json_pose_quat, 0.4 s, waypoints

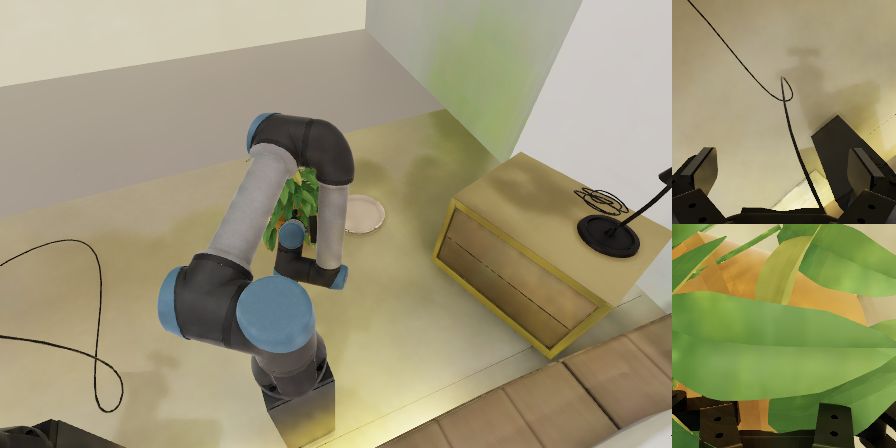R 559 -428 201, 70 -21 -68, -65 21 -73, 35. L 332 250 751, 1 -2 -100, -66 -75 1, 85. Camera -279 -233 1152, 62 -26 -74, -39 -92 0
{"right": {"position": [0.559, -0.428, 0.201], "rotation": [0.238, -0.541, 0.741, -0.318], "gripper": 0.035}, "left": {"position": [0.332, 0.250, 0.751], "rotation": [0.010, 0.936, -0.353, 0.008], "gripper": 0.085}}

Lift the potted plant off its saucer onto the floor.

{"right": {"position": [0.558, -0.417, 0.171], "rotation": [0.243, -0.548, 0.734, -0.321], "gripper": 0.000}}
